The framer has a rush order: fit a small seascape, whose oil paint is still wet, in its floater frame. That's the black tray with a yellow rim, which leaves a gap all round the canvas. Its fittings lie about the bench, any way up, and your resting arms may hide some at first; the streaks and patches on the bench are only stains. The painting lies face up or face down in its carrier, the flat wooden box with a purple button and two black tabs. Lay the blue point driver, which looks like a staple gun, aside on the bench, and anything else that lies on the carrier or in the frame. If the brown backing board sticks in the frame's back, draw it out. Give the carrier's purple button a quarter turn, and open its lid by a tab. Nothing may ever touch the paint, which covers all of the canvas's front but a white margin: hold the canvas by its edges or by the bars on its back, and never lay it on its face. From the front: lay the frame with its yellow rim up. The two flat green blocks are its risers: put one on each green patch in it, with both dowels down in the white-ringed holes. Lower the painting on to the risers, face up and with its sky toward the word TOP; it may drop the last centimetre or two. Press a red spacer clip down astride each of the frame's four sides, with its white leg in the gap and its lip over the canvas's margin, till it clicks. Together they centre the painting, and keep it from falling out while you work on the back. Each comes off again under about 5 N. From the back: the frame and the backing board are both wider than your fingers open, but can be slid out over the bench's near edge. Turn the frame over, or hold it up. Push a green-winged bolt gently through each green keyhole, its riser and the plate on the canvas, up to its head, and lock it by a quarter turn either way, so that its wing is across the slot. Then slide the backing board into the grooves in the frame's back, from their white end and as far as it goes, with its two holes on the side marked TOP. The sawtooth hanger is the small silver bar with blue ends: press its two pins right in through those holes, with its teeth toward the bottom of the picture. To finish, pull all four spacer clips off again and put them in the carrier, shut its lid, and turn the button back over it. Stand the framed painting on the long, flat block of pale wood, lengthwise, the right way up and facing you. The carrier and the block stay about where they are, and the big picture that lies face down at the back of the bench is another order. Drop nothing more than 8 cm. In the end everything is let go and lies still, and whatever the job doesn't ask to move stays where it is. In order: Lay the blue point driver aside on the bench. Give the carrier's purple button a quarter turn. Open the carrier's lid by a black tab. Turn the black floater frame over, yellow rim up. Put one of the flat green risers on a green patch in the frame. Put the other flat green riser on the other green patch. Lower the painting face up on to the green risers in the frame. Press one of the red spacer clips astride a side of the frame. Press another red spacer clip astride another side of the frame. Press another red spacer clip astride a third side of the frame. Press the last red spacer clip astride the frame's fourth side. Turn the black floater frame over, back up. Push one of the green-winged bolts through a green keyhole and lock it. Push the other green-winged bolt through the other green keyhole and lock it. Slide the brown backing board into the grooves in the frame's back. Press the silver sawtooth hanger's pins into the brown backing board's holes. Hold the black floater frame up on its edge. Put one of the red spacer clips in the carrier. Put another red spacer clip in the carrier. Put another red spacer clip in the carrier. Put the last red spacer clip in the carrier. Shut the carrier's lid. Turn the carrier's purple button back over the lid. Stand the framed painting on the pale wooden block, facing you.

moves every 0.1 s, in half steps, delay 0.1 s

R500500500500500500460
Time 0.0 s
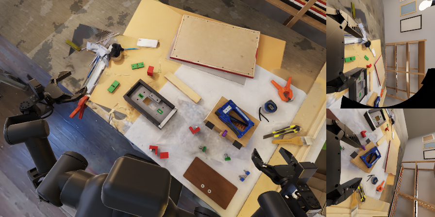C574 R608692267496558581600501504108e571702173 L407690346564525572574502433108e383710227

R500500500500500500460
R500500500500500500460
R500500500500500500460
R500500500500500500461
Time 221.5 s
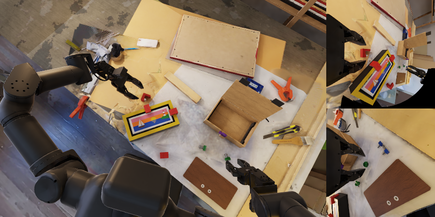C574 R585730249496592538401500487049e580592192 L470728338572564472464500407062e381641299

L484506505488498469500
L488510503493498484500
L490510501493500484500
L494498504490500471500
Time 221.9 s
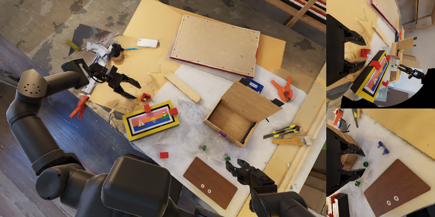C574 R585730249496592538401500487049e580592192 L469727339583545468464501407062e382653299

L490512501493498484500
L490514499493500484500
L494498504490500471500
L492512500493500486500
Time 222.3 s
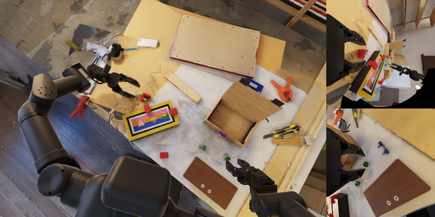C574 R585730249496592538401500487049e580592192 L467727340590527466464501407062e385661300

L496514498
hold
hold
hold
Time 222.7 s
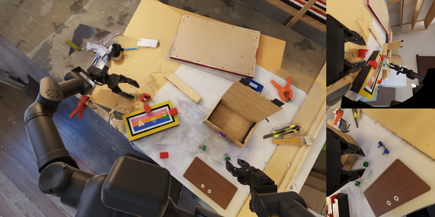C574 R585730249496592538401500487049e580592192 L466728340590526465464500407062e388666300

hold
L510514495498500498500
L521526491
L517524491
L512518497
L512518497
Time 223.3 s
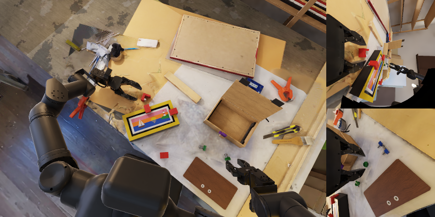C574 R585730249496592538401500487049e580592192 L469732339590525465464500407062e390668300

L512518495
L510514497
L508510498
L506508498
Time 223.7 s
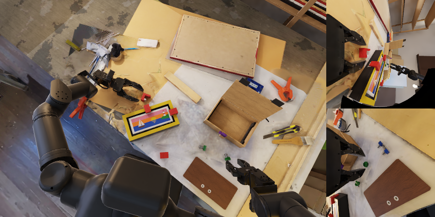C574 R585730249496592538401500487049e580592192 L472736337590525465464500407062e392671300

L506508498
L508508498
L506510498
L504506500
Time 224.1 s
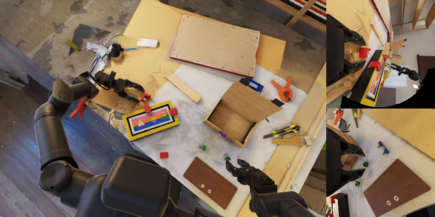C574 R585730249496592538401500487049e580592192 L473737337590525465464500407062e393672300

L502502500500498500460
L502500502500498500460
L498500500500500500460
L496500502500500500460
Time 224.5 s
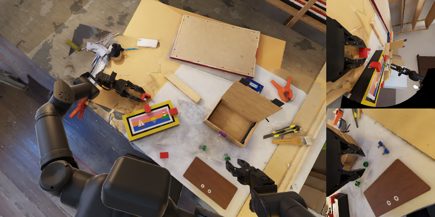C574 R585730249496592538401500487049e580592192 L474738337590525465464500407042e393672300

L498500502500498500460
L500500500500498500460
hold
L496500502
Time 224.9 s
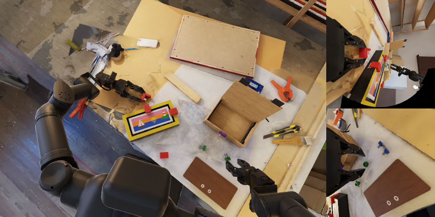C574 R585730249496592538401500487049e580592192 L474738337591525466465500406042e393672300

L496500502
L496500502
L496500502
L496500502
L496500502
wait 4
L500478500
L500454500
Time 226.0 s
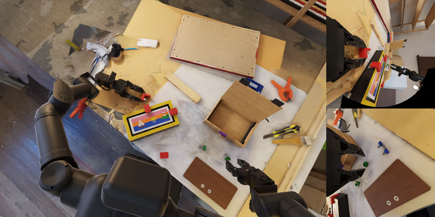C574 R585730249496592538401500487049e580592192 L474737337591525466465500406042e392671300

L502426502
L502414502
L502406502
L504406500
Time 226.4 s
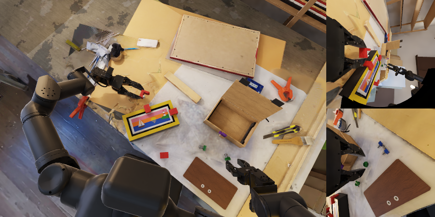C574 R585730249496592538401500487049e580592192 L473721337591525466465499406042e384660300

L504442500
L504480502
hold
hold
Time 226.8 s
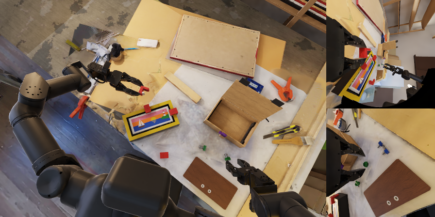C574 R585730249496592538401500487049e580592192 L473714337591525466465500406042e381654298

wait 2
L506498492502504500490e502500502
L516492475504510498490e504500502
L529484452508520496490e508498504
L538478430512532495490e513498509
L545470413516540493490e515498511
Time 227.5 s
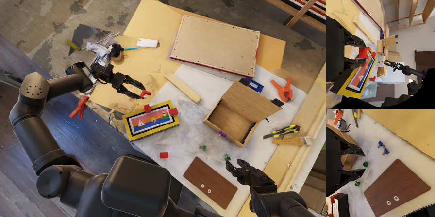C574 R585730249496592538401500487049e580592192 L478712328585526455452506412042e382654299

L544468394522548493490e517496511
L539466380527554492490e519494511
L532466376531560488490e521494513
L520470373537564488490e523494513
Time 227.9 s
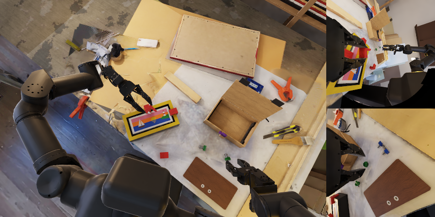C574 R585730249496592538401500487049e580592192 L485707304564534431423523440042e386653302

L507478378541566486490e523492513
L495484387547568485490e523492513
L486496403551568485490e523492511
L482500425555566483490e525492512
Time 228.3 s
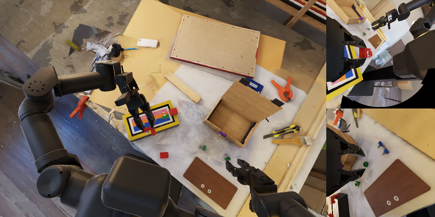C574 R585730249496592538401500487049e580592192 L483706280530556423409542495042e391652304

L481508447559564482490e523492511
L484510469561562480490e523492511
L493510490561558480490e525492510
L504508506561552478490e523492509
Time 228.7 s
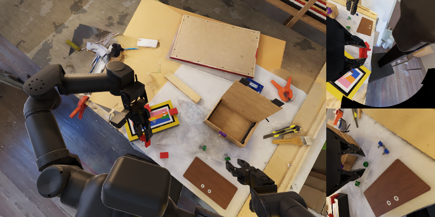C574 R585730249496592538401500487049e580592192 L479710274508585448426540554042e396650307

L513502519559546478490e522492507
L520494529557542479490e520492507
L526488534553536479490e520494507
L530482532547530479490e514494505
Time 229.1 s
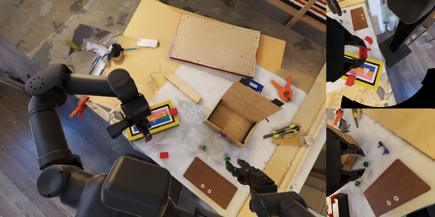C574 R585730249496592538401500487049e580592192 L483710281512598486452518586042e400649308

L530478530541524480490e512496503
L529478524533520484490e512496503
L521482517523514489490e510498503
L513488509512508493490e506498502
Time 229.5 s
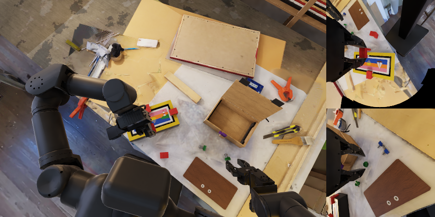C574 R585730249496592538401500487049e580592192 L487707286521597506465502594042e402648309

L506494502506504496490e502500500
hold
hold
hold
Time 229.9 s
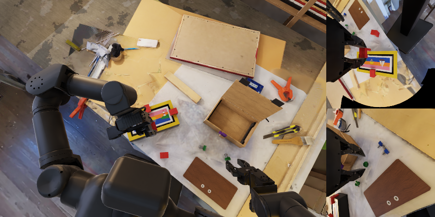C574 R585730249496592538401500487049e580592192 L489706287524597510467498595042e403648309

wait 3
L500504500
L500508500
L500512498
L500510498
L500510498
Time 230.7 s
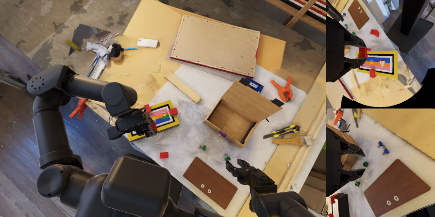C574 R585730249496592538401500487049e580592192 L489707287524597510468498595042e403649309

L500510498
L500512498
L500510498
L500510498
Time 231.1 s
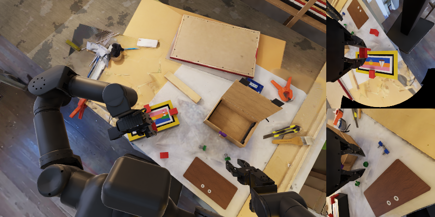C574 R585730249496592538401500487049e580592192 L489709287524597510468498595042e403650309

L500512498
L500512498
L500510498
L500510498
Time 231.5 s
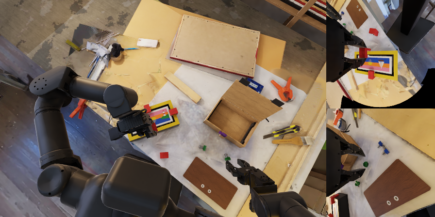C574 R585730249496592538401500487049e580592192 L489711287524597510468498595042e403652309

L500512498
L500512498
L500510498
L500510498
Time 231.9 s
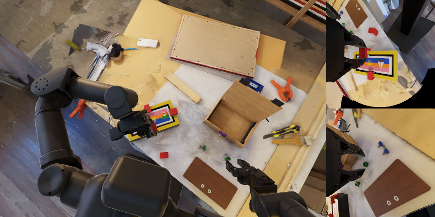C574 R585730249496592538401500487049e580592192 L489713287524597510468498595042e403653309

L500510498
L500512498
L500510498
L498510498
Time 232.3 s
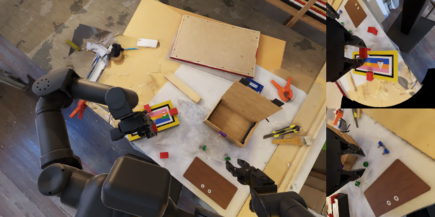C574 R585730249496592538401500487049e580592192 L489715287524597510468498595042e403654308

L500510498
L498512498498500500490
L500510498
L498510500
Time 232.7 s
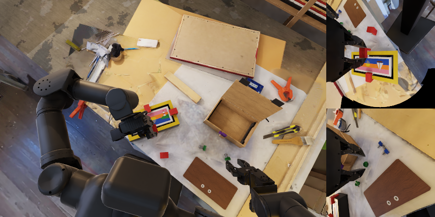C574 R585730249496592538401500487049e580592192 L489717287524597510468499595042e403655308

L498512502
L498512500
L498510500
L498510502
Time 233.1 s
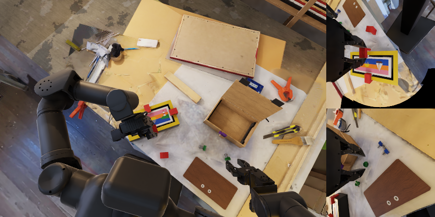C574 R585730249496592538401500487049e580592192 L489718287524596510468499595042e403656308

L498512502
L498512502
L498510500
L498510502
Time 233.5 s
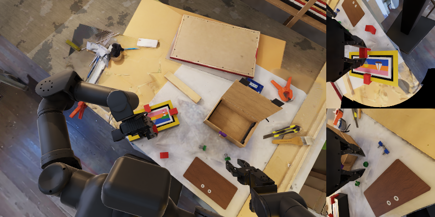C574 R585730249496592538401500487049e580592192 L489720287524596510468499595042e403658308

L498512502
L498510502
L498510500
L498512502
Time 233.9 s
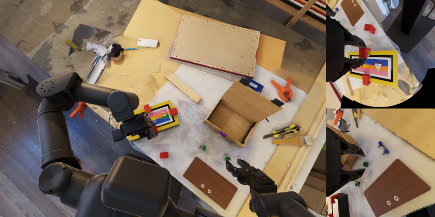C574 R585730249496592538401500487049e580592192 L489722287524596510468499595042e402659308

L498510500
L496510500
L498512502
L498512502
